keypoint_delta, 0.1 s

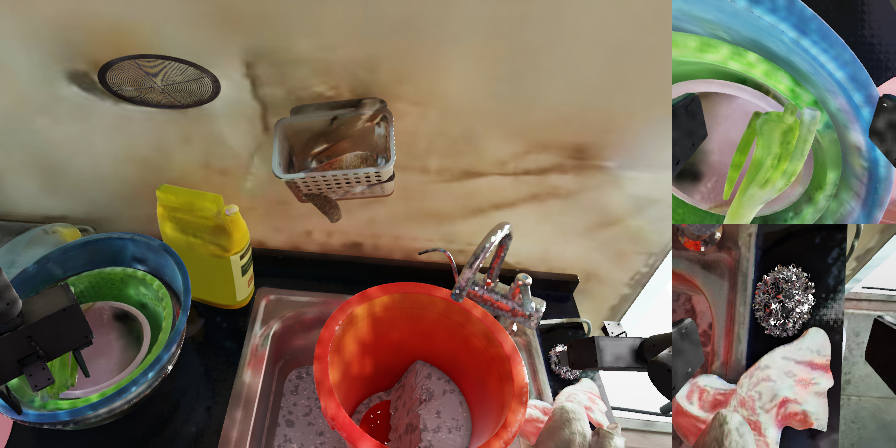R 469 741 467, 0 88 47, 100 1 -1, 86. L -391 685 371, -2 100 0, -77 -1 -63, 86. Camera 1014, 3 68 73, 100 -4 0

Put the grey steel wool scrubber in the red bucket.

R497508506505501502505500496
